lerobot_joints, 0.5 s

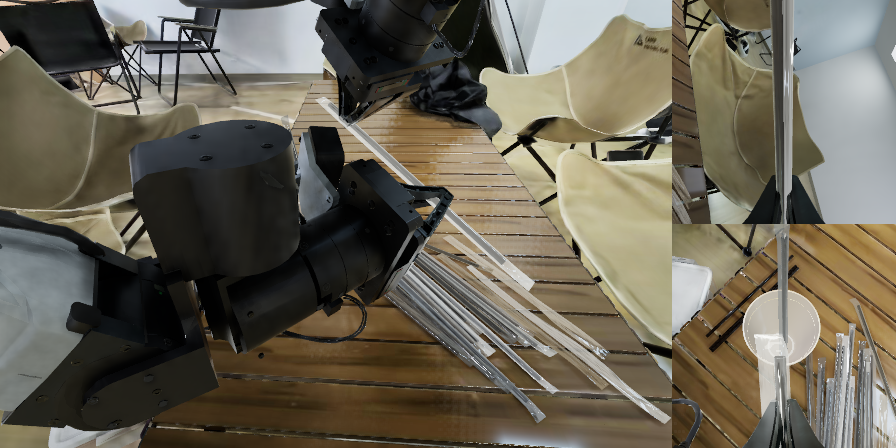R joints 45 115 125 -66 0 0, 351 46 272, 40 41 -82, 71 -70 1, 5. L joints -56 87 33 53 -11 -72, 272 -34 222, 71 -71 -2, -21 -24 95, 5. Camera 10 16 387, 80 11 -59, 12 -99 -2
{"right_j1.pos": 45.2, "right_j2.pos": 114.8, "right_j3.pos": 125.4, "right_j4.pos": -65.6, "right_j5.pos": -0.1, "right_j6.pos": -0.3, "right_grip.pos": 5, "left_j1.pos": -55.7, "left_j2.pos": 86.9, "left_j3.pos": 32.8, "left_j4.pos": 52.9, "left_j5.pos": -10.5, "left_j6.pos": -71.9, "left_grip.pos": 5}

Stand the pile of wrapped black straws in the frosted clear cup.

{"right_j1.pos": 45.3, "right_j2.pos": 112.2, "right_j3.pos": 122.3, "right_j4.pos": -59.3, "right_j5.pos": 0.2, "right_j6.pos": -0.1, "right_grip.pos": 3, "left_j1.pos": -51.4, "left_j2.pos": 86.2, "left_j3.pos": 32.8, "left_j4.pos": 53.9, "left_j5.pos": -5.7, "left_j6.pos": -66.8, "left_grip.pos": 3}
